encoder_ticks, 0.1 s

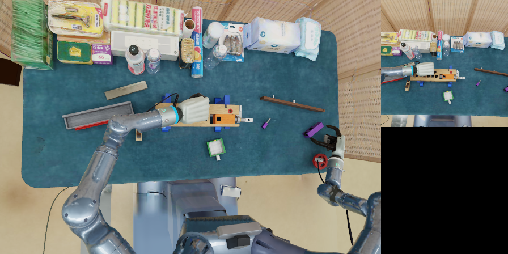R joints 29 -81 -13 -72 -22 63 38, 358 -548 47, 73 47 -50, 55 -84 0, 95, tips -25 73 138, -35 152 141, -40 78 98, -55 78 85, -68 79 71. L joints -52 -83 -40 -56 2 -49 -221, 451 79 157, 22 -9 -97, -1 -100 9, 0, tips -9 101 104, 11 106 141, 17 79 86, 33 80 75, 51 81 70. Camera 352 246 948, 4 -20 -98, -1 -98 20
2379,1124,1896,1234,1794,2768,2480,95,-25,73,138,-35,152,141,-40,78,98,-55,78,85,-68,79,71,1459,1099,1593,1410,2071,1486,-468,0,-9,101,104,11,106,141,17,79,86,33,80,75,51,81,70

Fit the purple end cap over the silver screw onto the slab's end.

2384,1089,1901,1275,1807,2756,2472,103,-25,73,138,-35,152,141,-40,78,98,-55,78,85,-68,79,71,1459,1101,1599,1405,2075,1495,-469,0,-8,101,104,11,106,141,17,79,86,33,80,75,51,81,70
